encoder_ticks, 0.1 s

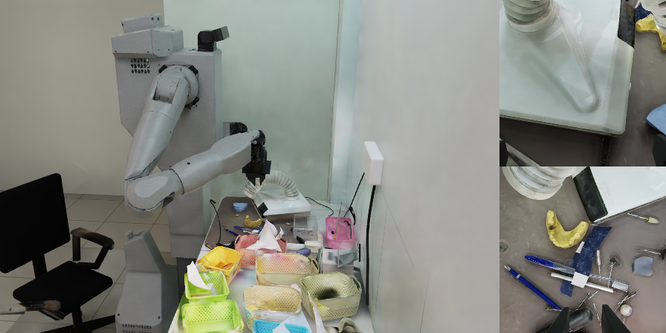R joints 11 -53 7 137 18 -44 86, 314 -185 221, 1 43 -90, 100 -3 0, 20. L joints -40 6 5 -140 -33 23 69, 282 127 160, 44 -62 -65, -86 -49 -12, 89. Camera 461 -1812 883, -10 93 -34, 99 11 0
2170,1448,2128,3610,2253,1542,3023,20,1597,2122,2107,454,1670,2312,2832,89

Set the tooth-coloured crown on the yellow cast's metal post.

2170,1448,2128,3610,2253,1542,3023,19,1577,2136,2109,424,1612,2311,2930,89
